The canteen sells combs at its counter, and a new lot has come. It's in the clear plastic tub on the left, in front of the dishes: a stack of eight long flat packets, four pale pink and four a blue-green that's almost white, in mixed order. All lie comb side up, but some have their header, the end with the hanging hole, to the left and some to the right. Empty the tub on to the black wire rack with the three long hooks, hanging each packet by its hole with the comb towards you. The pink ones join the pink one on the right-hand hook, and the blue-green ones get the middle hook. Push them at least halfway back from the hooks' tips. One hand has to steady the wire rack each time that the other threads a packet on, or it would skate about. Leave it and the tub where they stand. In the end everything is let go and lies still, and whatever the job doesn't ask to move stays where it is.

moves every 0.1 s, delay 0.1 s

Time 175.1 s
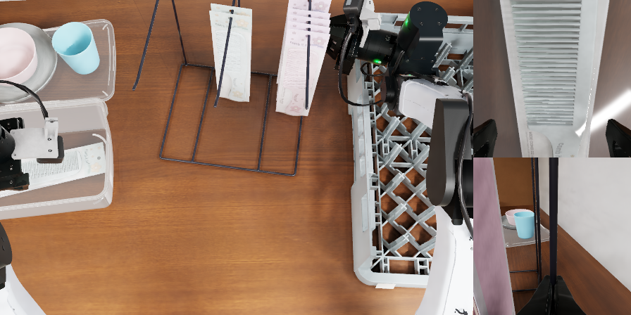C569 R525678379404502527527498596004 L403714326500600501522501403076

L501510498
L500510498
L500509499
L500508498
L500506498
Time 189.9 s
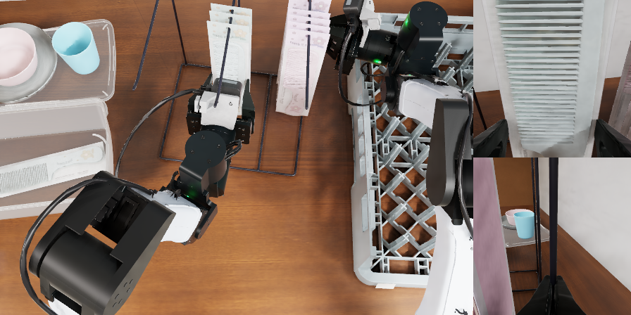C569 R525678379404502527527498596004 L496685356516505599599500484060

L502505506
L502505505499501501517
L501505502499501501517
L501505500499501501515
L501506499
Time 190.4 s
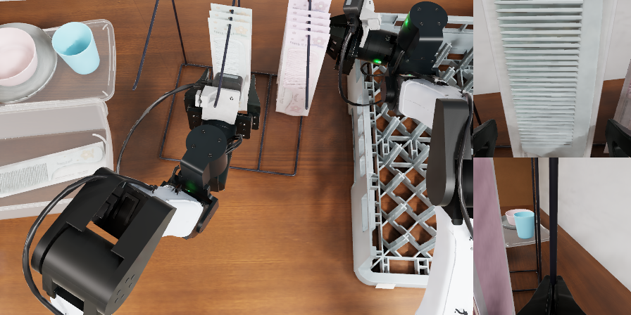C569 R525678379404502527527498596004 L497685358516505599599500484076

L501507499
L500507499
L500506499
L500504499
L500503499
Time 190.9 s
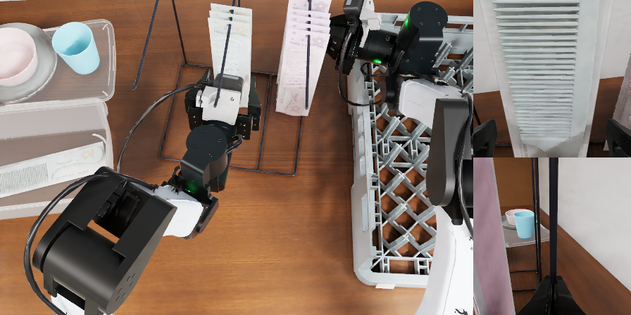C569 R525678379404502527527498596004 L497685358517505598599500483076

L500503499
L500502499
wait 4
L497502486
L494503472
L491502460
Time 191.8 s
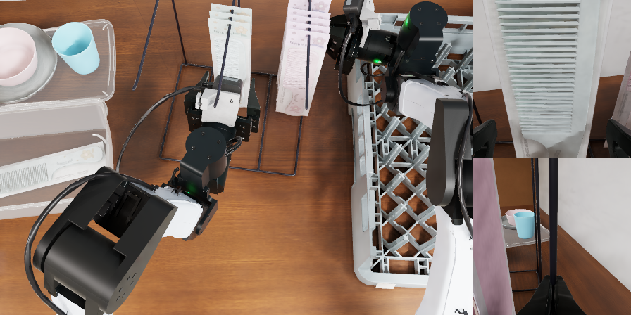C569 R525678379404502527527498596004 L496688356517507598599501483076

L490491456500500499500
L492481455
L494480468502499498500
L490481469499500499500
L485481466496500499500
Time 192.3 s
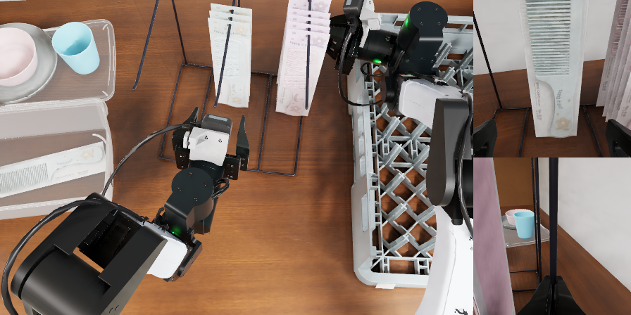C569 R525678379404502527527498596004 L492689340518511598598502481076

L482477461496501499500
L488478471499501497500
L485481473497499495500
L480486471492498495500
L474481467492496493500
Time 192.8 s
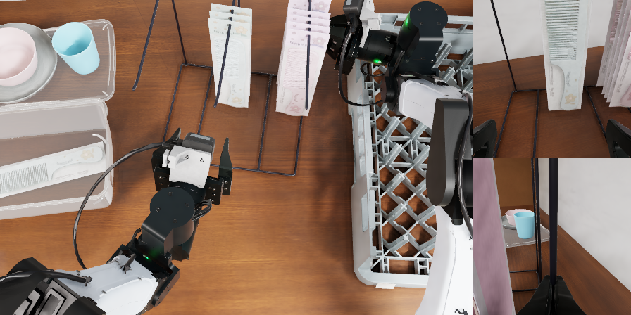C569 R525678379404502527527498596004 L485685328519521596598504480076

L482477478498496491500
L477482484496491488500
L467492485490486488500
L471489490494487488500
L472479497498484485500
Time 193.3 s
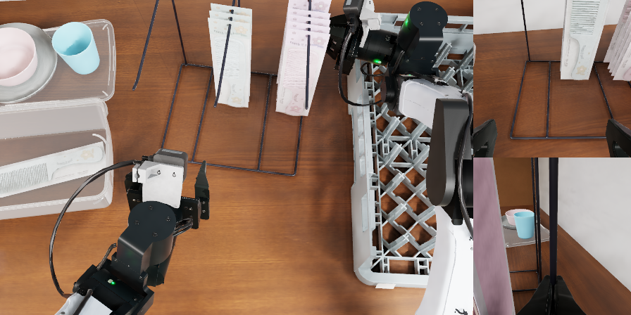C569 R525678379404502527527498596004 L477682318514534593599495486076

L469484498494481485500
L463481499493478484500
L463472502497476481500
L463473502497476481500
L464476501496476481500
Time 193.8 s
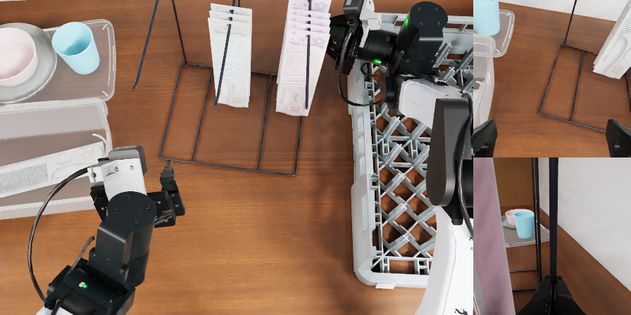C569 R525678379404502527527498596004 L464682314498548588598483511076

L464477501496476482500
L466477501496476482500
L468479501496477482500
L470481502496478482500
L472486503495479482500
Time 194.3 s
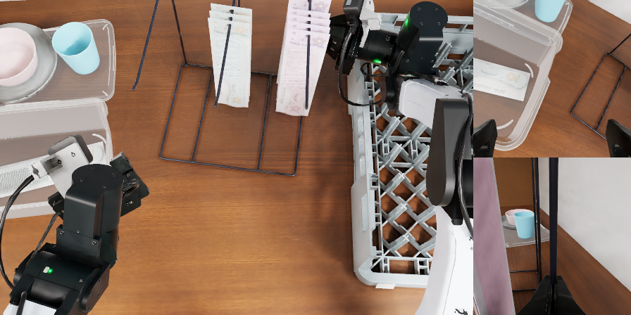C569 R525678379404502527527498596004 L448678313481561577585471544076

L473488503494479483500
L474490504494479483500
L475490506494479484500
L476492507494479485500
L477493508494479485500
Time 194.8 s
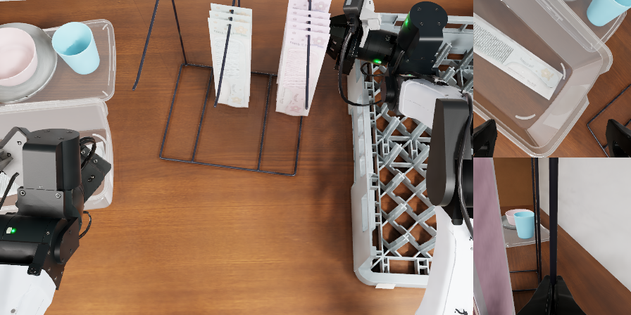C569 R525678379404502527527498596004 L435678312474576559563467571076

L478495509494479485500
L478496510494479486500
L479497511494479486500
L480499512493479486500
L481500514493478487500
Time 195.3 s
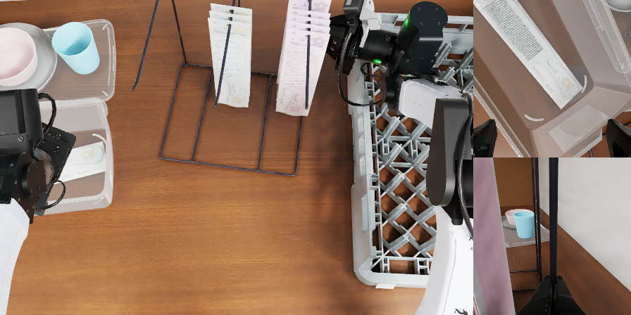C569 R525678379404502527527498596004 L425679315475589539535471589076

L482502515493478487500
L483503515493478487500
L482504516493478488500
L483506516493477488500
L483508516492477488500
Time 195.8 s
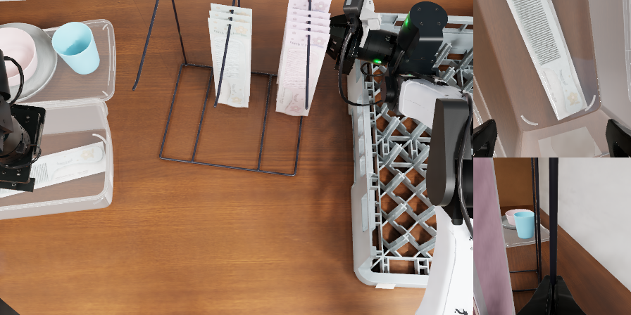C569 R525678379404502527527498596004 L417683320484597518506483598076

L483515516492477488500
L483521517492477489500
L487530512494482491500
L492535508496486494500
L495534505497490496500
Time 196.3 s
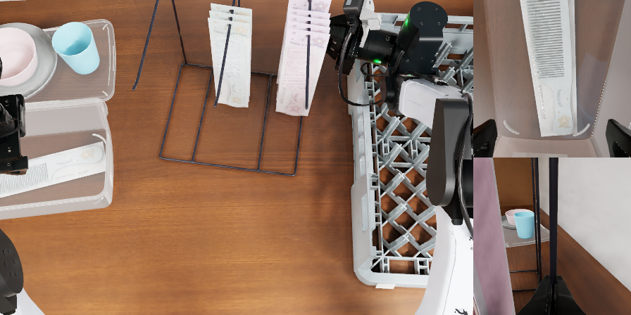C569 R525678379404502527527498596004 L410694325497600502479497598076

L498526502498492497500
L500527496497495498500
L500525495498496499500
L500524495498497499500
L500522494497497499500
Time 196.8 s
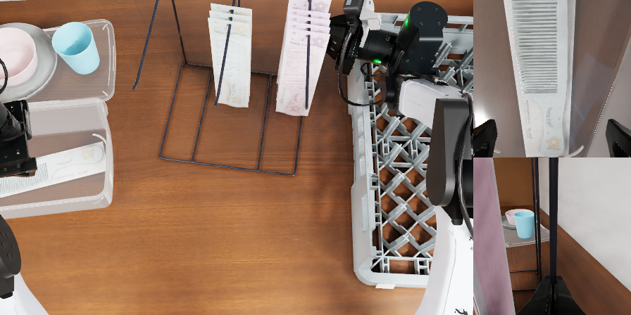C569 R525678379404502527527498596004 L409704328499600502474498596076

L500519494497497500500
L500516494498498500500
L500514494498498500500
L500513494498498500500
L500513494498498500500
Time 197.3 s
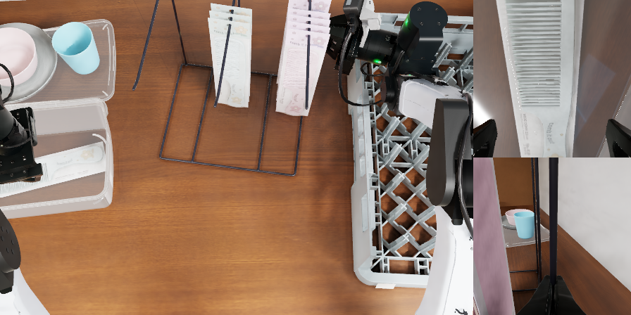C569 R525678379404502527527498596004 L409710328500600502473498596076

L500514494497498500500
L500511494497498500500
L500508495498498500500
L500505495
L500504495
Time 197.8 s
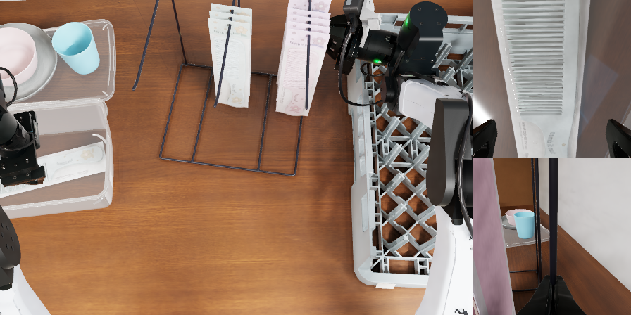C569 R525678379404502527527498596004 L410713327500600501473499596076

L500504495
L500504495
L499502497
L499501498
hold
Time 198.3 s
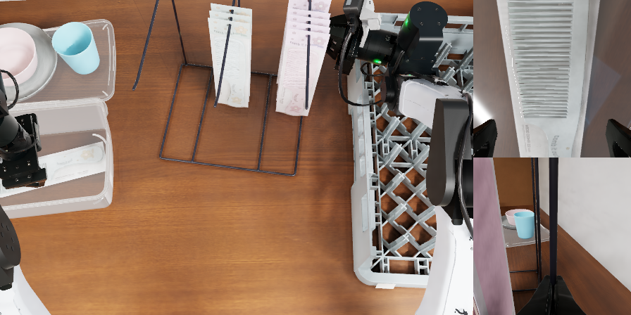C569 R525678379404502527527498596004 L410714326500600500472500596076

hold
hold
hold
L498502499
L498505499
L497508499
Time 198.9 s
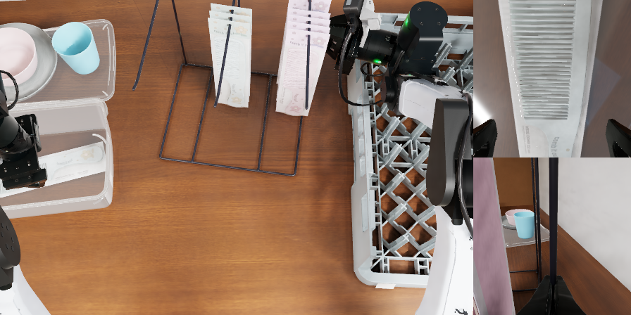C569 R525678379404502527527498596004 L410714326500600500471500596076

L498510498
L498510498
L498511497
L498510498
L498511498
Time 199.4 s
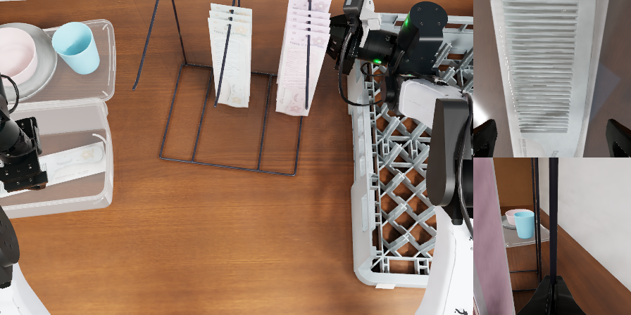C569 R525678379404502527527498596004 L409717326500600501470499595076

L499508498
L500505498
L500503498
L499502499
L499502499
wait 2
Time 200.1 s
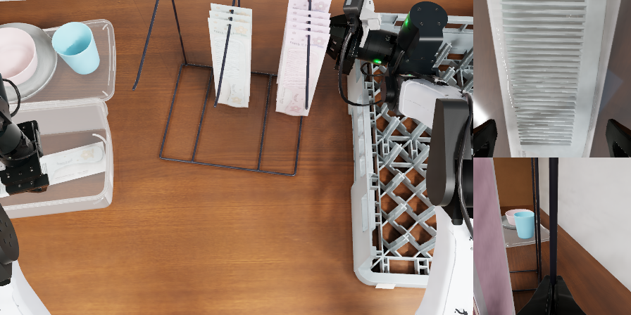C569 R525678379404502527527498596004 L409719326500600500470500595076

hold
hold
hold
L500500500500500500460
L500499500500500500460
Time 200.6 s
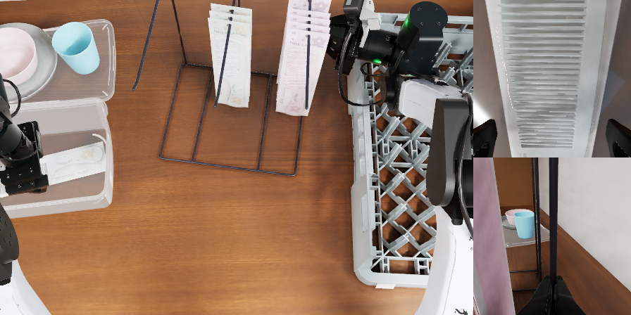C569 R525678379404502527527498596004 L409720326500600500471500596068

L500499500500500500460
L500499501500500500460
L500499501500500500460
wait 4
L500496501
L500493501
L499487503
L499480504
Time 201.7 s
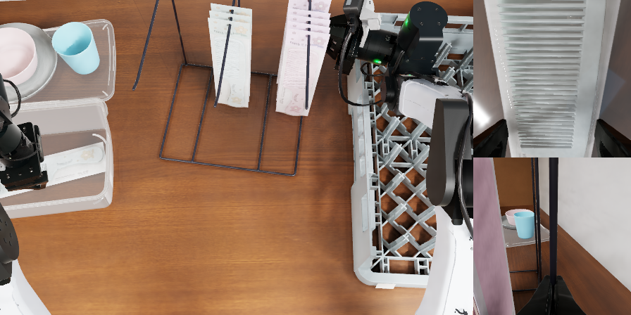C569 R525678379404502527527498596004 L409719325500600499471501596061

L497467510
L496455513503500501490
L496441513505500502490
L497431510506500502490
L502423503508502504490
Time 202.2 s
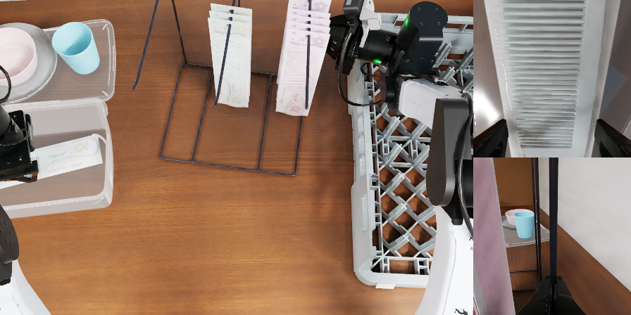C569 R525678379404502527527498596004 L408708325502600494472506596061

L504417501512505506490
L511427495515511509490
L515442491516516512490
L521460485515520513490
L524473482513522513490
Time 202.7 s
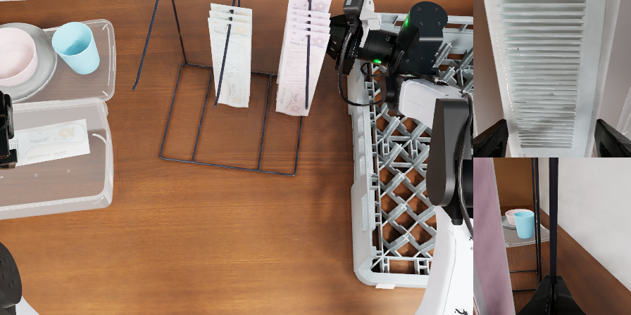C569 R525678379404502527527498596004 L410684322493600506480492598061

L523479480511522513490
L522480480511522514490
L522480481512522514490
L522481481512522514490
L523483482512522514490
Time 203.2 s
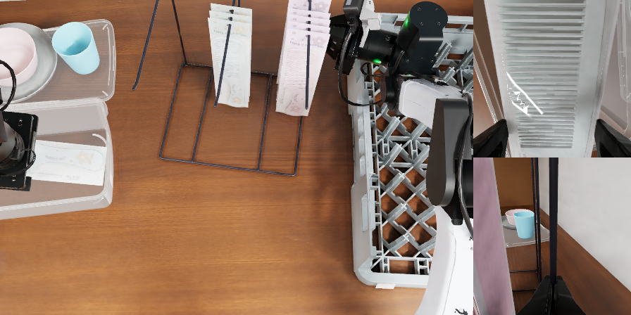C569 R525678379404502527527498596004 L419678316481595526509476597061

L524484483512522514490
L525486483511522514490
L526487484512522514490
L527489485512522515490
L528491486512521515490
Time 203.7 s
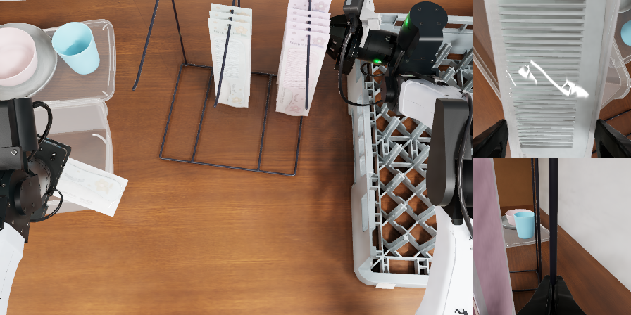C569 R525678379404502527527498596004 L429673310476585546540465585061

L529492487512521515490
L530493487512520514490
L531495488512520514490
L531496490512519514490
L532498491512518515490
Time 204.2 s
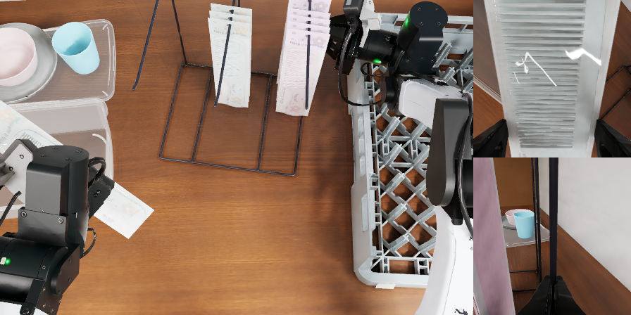C569 R525678379404502527527498596004 L443672306479572566568463563061

L532499491512518515490
L532500491513517515490
L532500492513517514490
L533500492513517514490
L533500493513517515490
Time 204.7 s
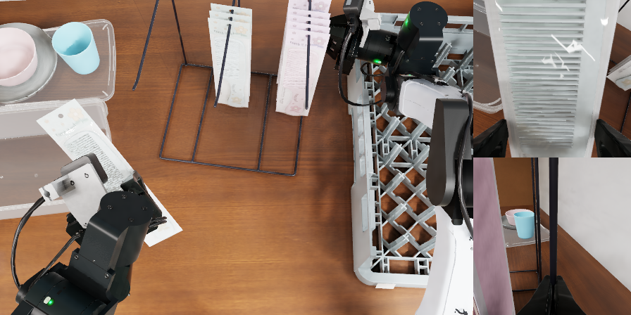C569 R525678379404502527527498596004 L460673304489558581588468535061

L533501492513517515490
L532502492513517515490
L532503492512517516490
L533505492512517517490
L534506493512518517490
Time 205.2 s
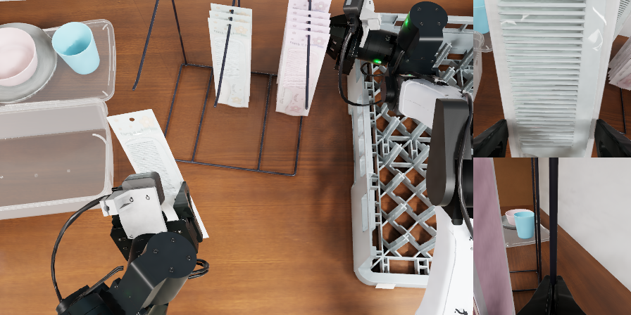C569 R525678379404502527527498596004 L476673303503541591598479506061

L533507493511518518490
L521506494507513515490
L515508502505510512490
L512507509505508508490
L512509510503508507490
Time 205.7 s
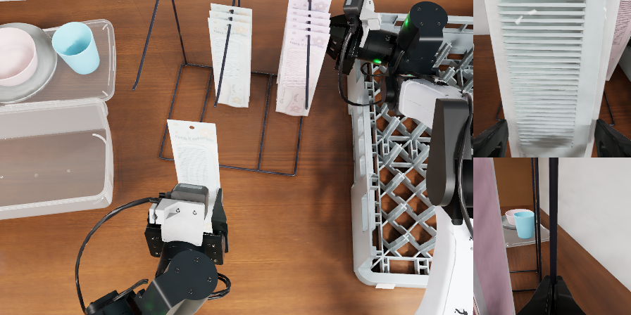C569 R525678379404502527527498596004 L487674304514531594599494487061

L508509505501507506490
L506507505500506503490
L505505506500504501490
L504505507500504500490
L504503506500504500490
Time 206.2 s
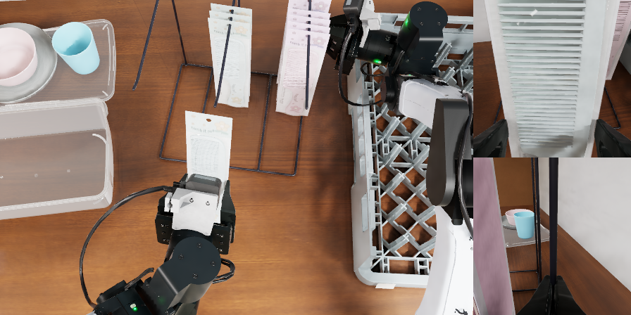C569 R525678379404502527527498596004 L489677308515531594599500484061

L504501505500504499490
L505501505501503499490
L506500506501503498490
L505499504501503498490
L504497501501503498490
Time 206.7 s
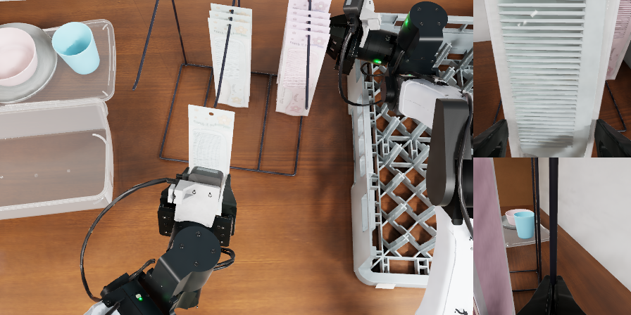C569 R525678379404502527527498596004 L489679311515531594599501483061

L504494499501503498490
L504495499501503498490
L504494499501503498490
L504494499501503498490
L503495499501502498490
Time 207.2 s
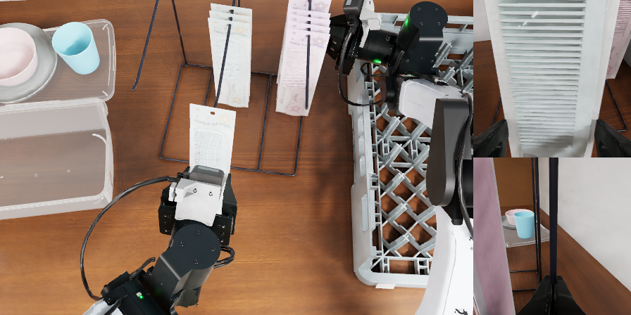C569 R525678379404502527527498596004 L490680312516532593598502482061

L502494500501501498490
L501495500
L500496500
L500497500
hold
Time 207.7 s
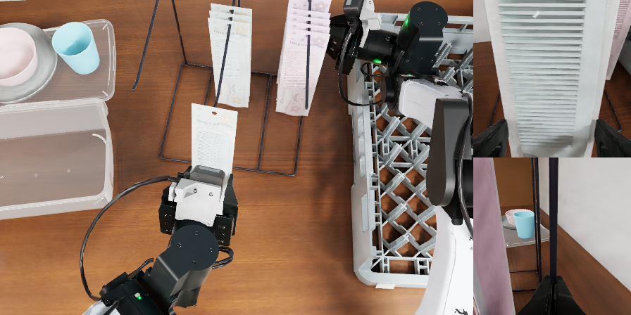C569 R525678379404502527527498596004 L490679311518531593598500481061

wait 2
L500500502
L500501504
L501502505
L502503506
L502505504
